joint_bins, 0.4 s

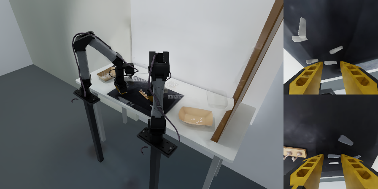R joints 39 108 67 -50 0 46, 250 -105 17, -1 -1 -100, -11 -99 1, 39. L joints -40 92 47 -46 0 -22, 187 155 16, 0 1 -100, -31 -95 -1, 40. Camera -539 -682 777, 61 54 -58, 66 -75 -1

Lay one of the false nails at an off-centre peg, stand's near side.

128 128 127 129 128 127 106 128 127 128 128 128 128 107
